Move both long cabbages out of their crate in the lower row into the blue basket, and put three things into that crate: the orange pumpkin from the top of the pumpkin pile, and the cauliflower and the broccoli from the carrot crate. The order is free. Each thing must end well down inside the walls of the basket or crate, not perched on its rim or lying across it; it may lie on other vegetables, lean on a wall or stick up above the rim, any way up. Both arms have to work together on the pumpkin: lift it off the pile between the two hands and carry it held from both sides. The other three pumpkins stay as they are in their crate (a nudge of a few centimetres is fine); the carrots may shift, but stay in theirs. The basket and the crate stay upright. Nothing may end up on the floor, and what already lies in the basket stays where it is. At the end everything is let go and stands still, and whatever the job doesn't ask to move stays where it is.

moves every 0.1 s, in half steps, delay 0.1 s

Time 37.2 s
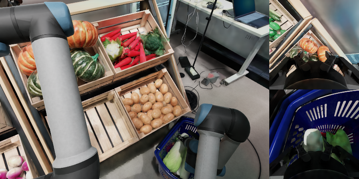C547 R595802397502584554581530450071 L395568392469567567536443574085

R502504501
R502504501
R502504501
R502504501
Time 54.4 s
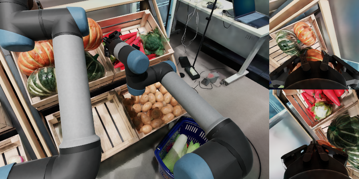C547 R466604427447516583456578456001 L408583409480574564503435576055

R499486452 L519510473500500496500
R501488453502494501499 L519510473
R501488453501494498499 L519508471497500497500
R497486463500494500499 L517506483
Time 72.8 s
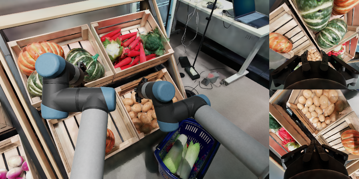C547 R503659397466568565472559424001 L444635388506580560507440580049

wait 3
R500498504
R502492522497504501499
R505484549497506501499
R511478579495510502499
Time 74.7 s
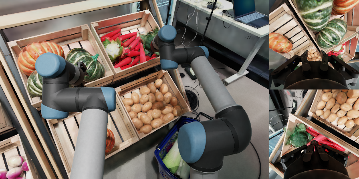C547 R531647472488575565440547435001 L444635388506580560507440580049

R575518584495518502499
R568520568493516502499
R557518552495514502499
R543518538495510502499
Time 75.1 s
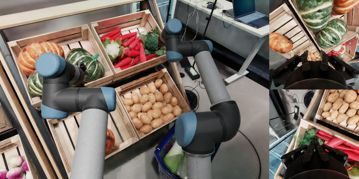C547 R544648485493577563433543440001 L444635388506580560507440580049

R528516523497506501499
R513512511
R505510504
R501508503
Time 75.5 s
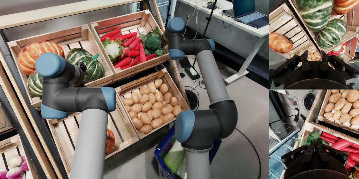C547 R547649487494578563431543441001 L444635388506580560507440580049

R501508503
R501508503
R501508503
R501506503
hold
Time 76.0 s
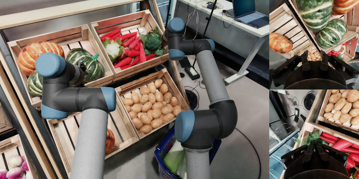C547 R547650488494578563431542441001 L444635388506580560507440580049

hold
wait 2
L503496510
L509484538504506501500
L518468582509512505500
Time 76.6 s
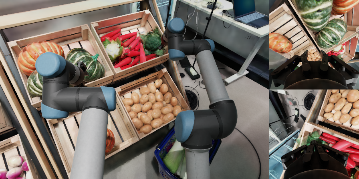C547 R547650488494578563431542441001 L445634391506580560508440579049

L532454625514520508500
L547446665518522509500
L561444694522526510500
L576450717525530514500
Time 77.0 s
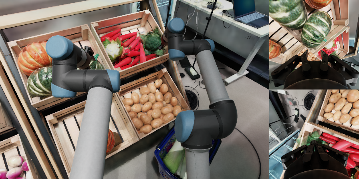C547 R547650488494578563431542441001 L452625418510573567522432570049

L590462731528532517500
L605480738528532517500
L619500735530532516500
L627516723530532516500
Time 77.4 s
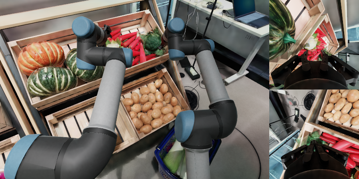C547 R547650488494578563431542441001 L471620461518562576542425551049

L633534704530530516500
L630548682529528515500
L623556655527524514500
L612560628524522511500
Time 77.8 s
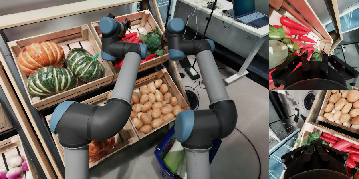C547 R547650488494578563431542441001 L494627496527549583557422527049

L596556598520516510500
L573548568514514508500
L545532538509508505500
L520514516
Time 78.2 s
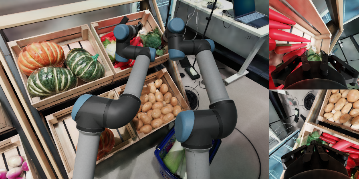C547 R547650488494578563431542441001 L509636510532542585563423514049

L505504504
hold
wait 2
R500510504 L505508510
R502520511 L510512519
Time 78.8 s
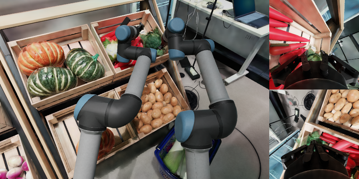C547 R547650488494578563431542441001 L509636511532542585563423514049

R503526516 L512516524
R504528517 L513516522
R503528516 L514518525
R502520511 L511512517
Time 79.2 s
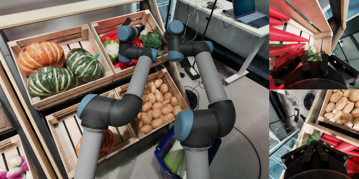C547 R548655491495578563431542441001 L512639515533541585563423513049

R501520509 L510510514
R501518509 L508510514
R500520511 L508512518
R500518513 L508512518
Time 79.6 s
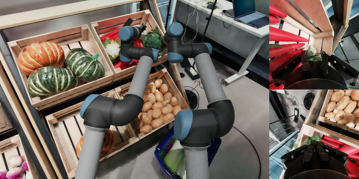C547 R548659493495578563431542441001 L513641518533541585563423513049

R497514514 L507510515
R497514514 L510510514
R493512512 L511512511
R491510512 L514512508
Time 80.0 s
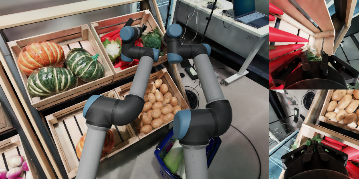C547 R548661495495578562431542441001 L515642520533541585563423513049

R491506514 L513512505
R489506511 L512510502
R489502507 L509508499
R489500502 L505504498
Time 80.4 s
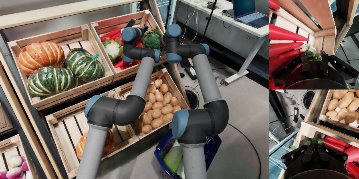C547 R547662497495578563431542441001 L517645521533542585563423513049

R491498501 L503500497
R491500501 L501496496
R491500501 L503496497
R489498500 L502492494
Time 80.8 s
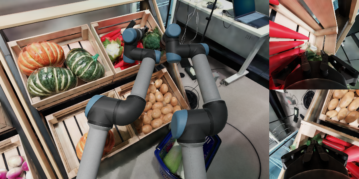C547 R547662498495578563431542441001 L517646521533542585563424514049

R487496500 L504494495
R485496499 L506496496
R484494498502498501499 L512498496
R482494497 L515500495498502499500
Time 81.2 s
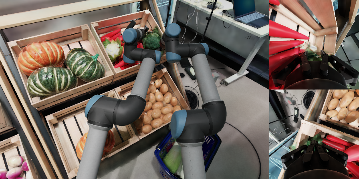C547 R547662498495578562431543442001 L517646521532542585563423514049

R480490497 L517502496
R479486494504496501499 L519504494
R479482492 L522500493
R482478491 L524494492
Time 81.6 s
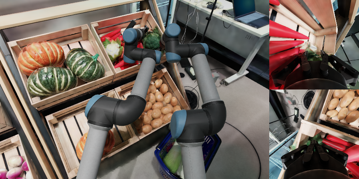C547 R547662498495578563431543442001 L517645520532542585563424514049

R485468490 L525486490
R485464488 L528480487
R487458484 L528474483
R487452482 L529470481
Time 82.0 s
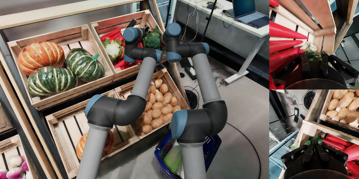C547 R548660497495578563431543442001 L518643519532542585563424515049

R487450478 L527470478499506497500
R485452477 L526474478499506497500
R484462481 L523482483
R481472488 L521492489
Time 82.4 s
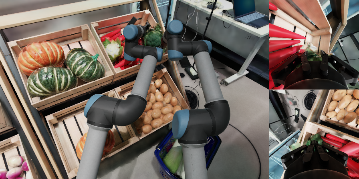C547 R549655494495578563431543442001 L519638517533542585563423514049

R481480493 L522498493
R481480493 L520502493
R481480493 L520500493
R481480493 L520500493
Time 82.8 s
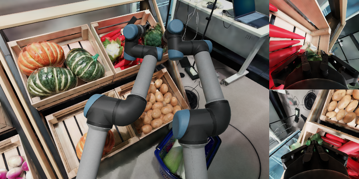C547 R549655494495578563431543442001 L519638517533542585563423514049

R481480493 L521500495
R481480493 L521500495
R481478493 L521500495
R481480495 L519502494
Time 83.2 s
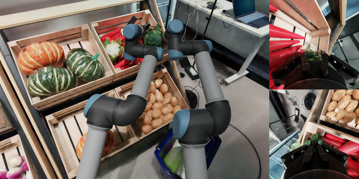C547 R549655494495578563431543442001 L519638517533542585563423514049

R481480495 L519502494
R482482496 L519502494
R481484495 L519502494
R481484495 L519502494
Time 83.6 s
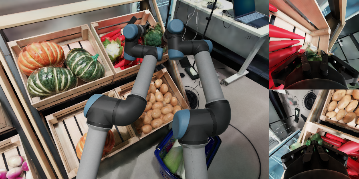C547 R549654494495578563431543442001 L519638517533542585563423514049

R482474487503498499499 L519496488
R482466480 L519488479498504495500
R481460471501498496499 L516482474498504493500
R479462471501498496499 L514480473498504493500
R478462468 L512480473500504496500
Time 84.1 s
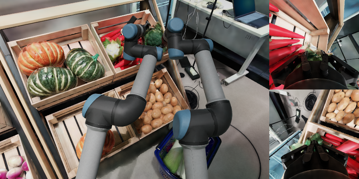C547 R549651491498578562432544442001 L519635514534541584561422514049

R475464469501498496499 L511480472498504495500
R476464467 L509482469498504493500
R476464467501498496499 L509482469498504493500
R477464466501498496499 L508484469498504495500
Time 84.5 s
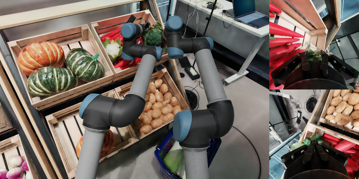C547 R549648487501579562432546442001 L519633510536541584558420514049

R475464465 L508482469498504495500
R475468463499496497499 L506484466498504495500
R476472472 L510488474
R476474472501496498499 L508488473497502497500
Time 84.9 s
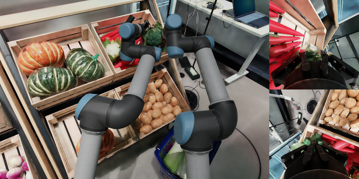C547 R548645482503580560433547442001 L518630505538541583557419514049

R475472469 L506488472
R474468462501496498499 L505486463498502495500
R475468463501496498499 L507484464498502495500
R477474470 L509488471
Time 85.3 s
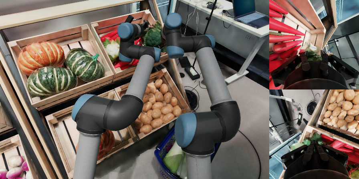C547 R547642478504580560434547441001 L517629501538541583555418515049

R476474467501496498499 L509488471
R476474467 L508490469497502497500
R476474461 L506488462
R476476461500496500499 L506488462
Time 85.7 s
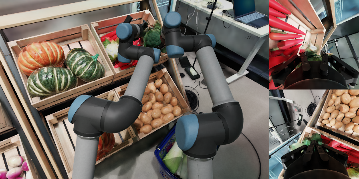C547 R547640473505581559435548441001 L516628496538542582554417517049

R475476463 L505490463497502497500
R477478466498496499499 L505488463
R477480464 L505490463
R476480461500496500499 L506492462497502497500
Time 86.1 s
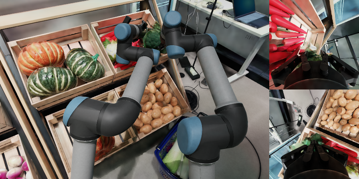C547 R545638468506582558436547439001 L514626491538542582553417518049

R477480459500496500499 L506492462
R476482461500494500499 L504492461497500497500
R478484468 L508492469
R478484468500496500499 L508492469
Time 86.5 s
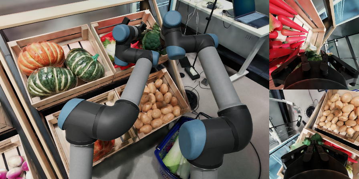C547 R544637462505582557437547438001 L513626485538543582552417520049

R478486468 L506494466498502499500
R475486463498496499499 L504494461496500499500
R476486461500494500499 L504494461
R476486461499494502499 L504494461
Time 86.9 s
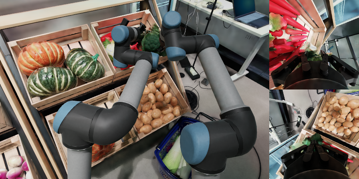C547 R543636457506583556438547437001 L512626480537544582551417522049

R477488464 L505496463498502499500
R477488464499494502499 L505496463496500499500
R475490463 L503498463
R476492461497494501499 L502498460
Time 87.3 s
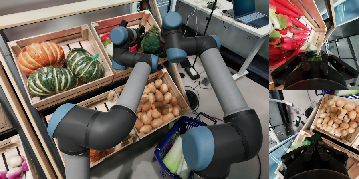C547 R542636452505584555439546436001 L510626475536546581551417524049

R475492463 L501498462498500499500
R476492461 L503498463
R476492461499494502499 L501500462496500499500
R477492470 L505500470
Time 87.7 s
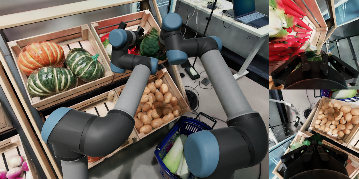C547 R541636446505584553439545434001 L509626469536547581551418525049

R476494472 L504500472496500499500
R478496468 L503500469
R476496461499494502499 L501502462
R475494463497494501499 L501504462498500499500
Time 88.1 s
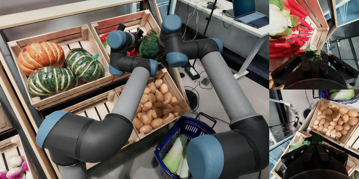C547 R540637442504585553440544433001 L507627465535548581550418527049

R475494463497494501499 L500502461
R475496463 L500502461496498499500
R477496466 L503502465
R477498466499496502499 L502504467
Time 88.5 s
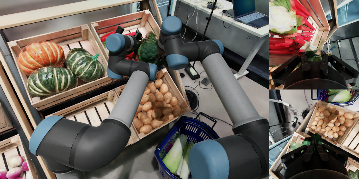C547 R538637437503586551441543432001 L505628459533549581550418529049

R477498466499494504499 L502506467497500501500
R475500463499494504499 L501506464
R475500465499494504499 L499506463496500500500
R475500465 L499508463
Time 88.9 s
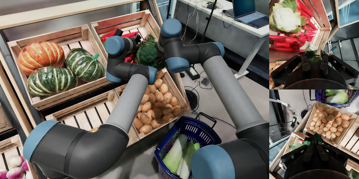C547 R536639432502587549442541430001 L503629454532550580550419531049

R475500465499494502499 L499508463496500499500
R475500463499494502499 L498508465
R478496473499494502499 L502504473
R478498473 L501506475498500499500
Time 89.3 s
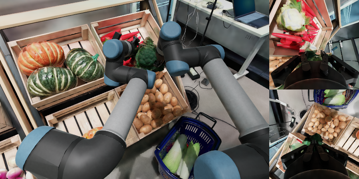C547 R535640427501588548443540428001 L502631449531551580550420532049

R476502472499496504499 L498508471
R472504466499494504499 L496510466496498500500
R474504467499494504499 L496510466
R472504466499494502499 L496510466
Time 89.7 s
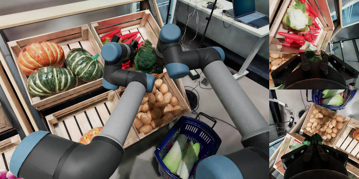C547 R533642423500588547444539427001 L500632444529553579550421535049

R474504467499494504499 L496512466498500499500
R474504467499494504499 L496512466
R475504469500494504499 L498510471496500500500
R475504471 L495512473
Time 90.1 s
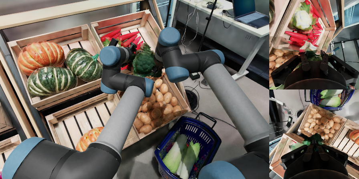C547 R531644419499589545444537425001 L497635439528554579550421536049

R472506472499496502499 L494514472496500500500
R471508470 L492516471
R471508470499494504499 L492516471498498499500
R471508470499494504499 L492516471
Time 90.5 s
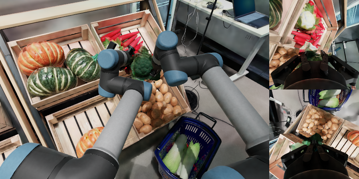C547 R529646415498590544445536425001 L495638435527556579550422538049

R473508470499494504499 L492516471496498499500
R473510470 L494516472
R474508473499494502499 L495516474496500500500
R471510474499494504499 L493516474
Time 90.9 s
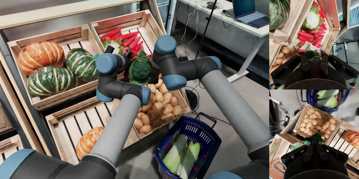C547 R526649411497590543446535423001 L492641431525557578549423540049

R471510476499494504499 L490518475497500501500
R469512473 L488520474496500499500
R469510475499496502499 L488520476
R469512473499496504499 L490520477496500499500
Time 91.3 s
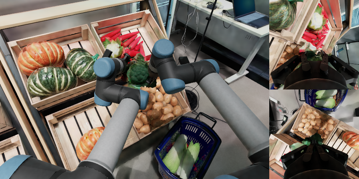C547 R523652408496591541447533422001 L489644428524559577549424542049

R471512476499494504499 L490520477
R471514474499494504499 L490520475496498500500
R471510476 L490520477
R471512476 L489520479
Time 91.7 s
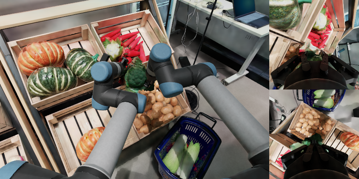C547 R521656405495592539448531421001 L486648424522560577549425545049

R470512478499496504499 L488522481498500499500
R470514478499494504499 L489522479
R470514478499494504499 L489522479496500499500
R470516478 L489522479
